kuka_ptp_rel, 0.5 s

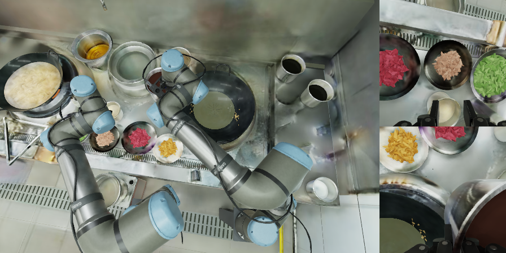R joints -40 -115 -63 -82 89 -92, 570 179 383, 13 15 -98, 61 77 20, 7. L joints -53 -82 -104 -74 102 -147, 423 506 359, -3 27 -96, -9 96 28, 32. Camera 109 45 1207, 34 3 -94, 8 -100 0

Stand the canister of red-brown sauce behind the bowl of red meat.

R: PTP_REL {A1 -0.80, A2 -14.28, A3 8.86, A4 3.56, A5 4.01, A6 -24.71}
R: GRIP(0.0)
L: GRIP(32.3)
